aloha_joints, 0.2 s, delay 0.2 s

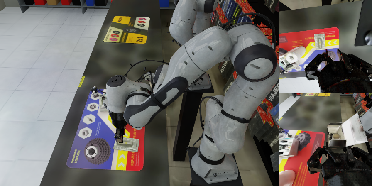R joints 53 13 6 -137 -29 109 -21, 257 -97 91, 9 -70 -71, -99 -13 1, 57. L joints 0 -13 -4 -150 -2 138 1, 417 296 167, 0 0 -100, 10 99 0, 44. Camera 305 888 993, 4 -74 -68, -100 -5 0
[0.002, -0.219, -0.078, -2.626, -0.037, 2.406, 0.013, 0.50, 0.932, 0.225, 0.105, -2.384, -0.503, 1.897, -0.359, 0.65]

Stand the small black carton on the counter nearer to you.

[0.002, -0.219, -0.078, -2.626, -0.037, 2.406, 0.013, 0.50, 0.938, 0.261, 0.112, -2.393, -0.505, 1.934, -0.322, 0.20]
